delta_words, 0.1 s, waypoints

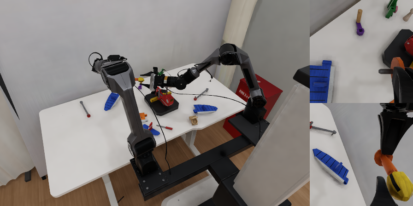R -69 612 847, -92 17 34, 8 -78 62, 41. L -171 614 876, 37 70 61, 92 -18 -35, 4. Camera 840, 0 68 73, 100 0 0

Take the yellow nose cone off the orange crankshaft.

R left 6 down 4 away 4 tipaway 0 open 1 L right 0 tipaway 0 close 4
